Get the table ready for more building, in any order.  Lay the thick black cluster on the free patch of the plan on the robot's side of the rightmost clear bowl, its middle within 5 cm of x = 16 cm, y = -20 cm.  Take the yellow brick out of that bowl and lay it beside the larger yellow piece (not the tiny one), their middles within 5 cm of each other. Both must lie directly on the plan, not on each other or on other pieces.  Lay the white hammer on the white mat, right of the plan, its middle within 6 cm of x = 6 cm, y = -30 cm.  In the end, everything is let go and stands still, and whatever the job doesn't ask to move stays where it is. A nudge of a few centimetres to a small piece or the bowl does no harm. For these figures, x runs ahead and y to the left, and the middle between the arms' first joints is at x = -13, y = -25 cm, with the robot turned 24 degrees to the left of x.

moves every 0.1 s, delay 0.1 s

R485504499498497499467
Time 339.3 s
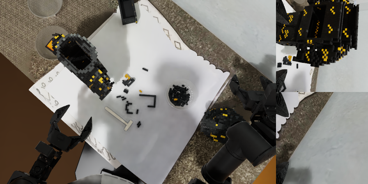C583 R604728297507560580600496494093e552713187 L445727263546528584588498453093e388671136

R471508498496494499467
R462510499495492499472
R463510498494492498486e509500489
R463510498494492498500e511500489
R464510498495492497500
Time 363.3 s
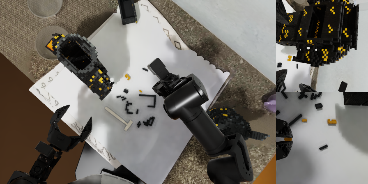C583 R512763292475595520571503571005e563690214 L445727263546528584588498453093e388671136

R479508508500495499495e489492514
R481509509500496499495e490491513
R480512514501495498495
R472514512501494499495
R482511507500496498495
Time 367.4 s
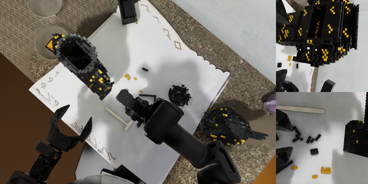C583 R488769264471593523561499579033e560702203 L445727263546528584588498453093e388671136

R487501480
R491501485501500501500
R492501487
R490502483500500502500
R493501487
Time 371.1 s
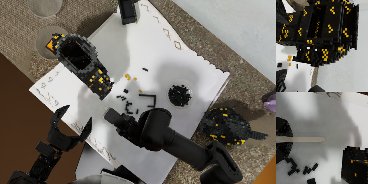C583 R476771252468591524561500579011e564700202 L445727263546528584588498453093e388671136

hold
R511499489
R521500478
R525501473
R524500472e531489479
R524500472e532486478
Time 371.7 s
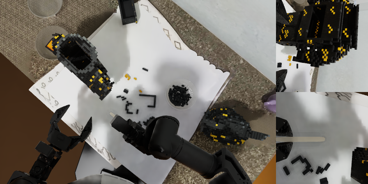C583 R484770243467591525561501579011e572698195 L445727263546528584588498453093e388671136

R526502472
R524501472
R524501470
R524501471
R524501471
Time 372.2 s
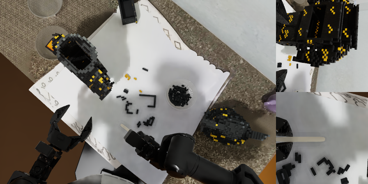C583 R499771229468591525561500579011e587690181 L445727263546528584588498453093e388671136

R525500470
R524501470
R524501470
R523501471
R521501474
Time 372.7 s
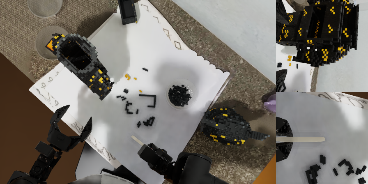C583 R511771216468591525561500579011e596680167 L445727263546528584588498453093e388671136

R515501480
R510506485
R506510489
R506512490
R506510492
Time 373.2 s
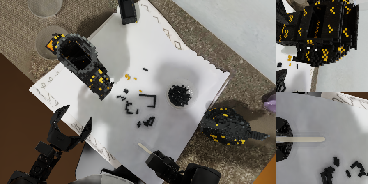C583 R515774211467591525561500579011e599675160 L445727263546528584588498453093e388671136

R505508493
R504507494
R503507494
R503507495
R503507494
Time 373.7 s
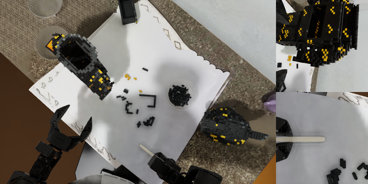C583 R517777209467591525561500579011e599674159 L445727263546528584588498453093e388671136

R503504496500500500522
R502502497500500500522
R501501498500500500519
R500501498500500500508
R500501498
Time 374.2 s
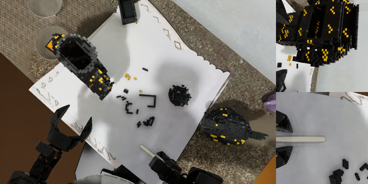C583 R517777209467591525561500579030e599672157 L445727263546528584588498453093e388671136

hold
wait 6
R507482497
R515465495
R521455501
R523455506
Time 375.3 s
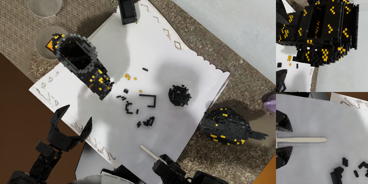C583 R523765206467591524561501579031e602664153 L445727263546528584588498453093e388671136

R515473507
R506490506
R499499501
hold
hold
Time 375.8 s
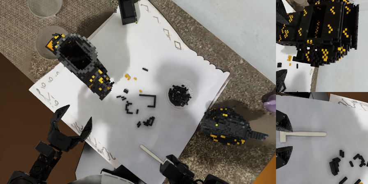C583 R526761207468591525561500579031e603656150 L445727263546528584588498453093e388671136

hold
hold
hold
hold
hold
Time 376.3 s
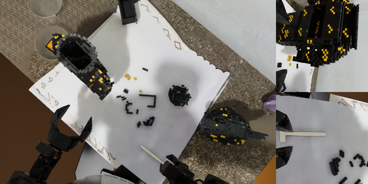C583 R526761207468591525561500579031e603656150 L445727263546528584588498453093e388671136

hold
hold
hold
hold
hold
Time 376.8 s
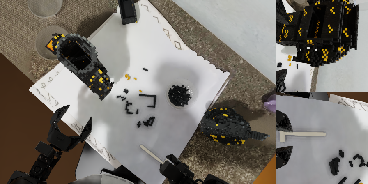C583 R526760208468591525561500579031e603657150 L445727263546528584588498453093e388671136

done
